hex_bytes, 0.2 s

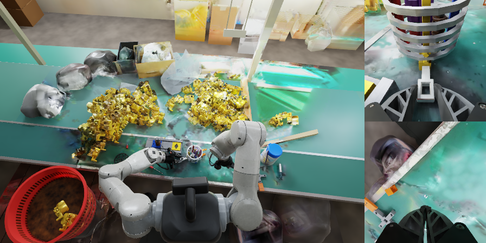R 286 1200 439, 33 94 -11, -63 31 71, 0. L -18 1298 529, 78 61 15, 19 0 -98, 22. Camera 1310, -1 84 54, 100 1 0

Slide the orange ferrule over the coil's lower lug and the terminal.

7EF6FB89D8747A6BAFFFF800800800800800800FFF
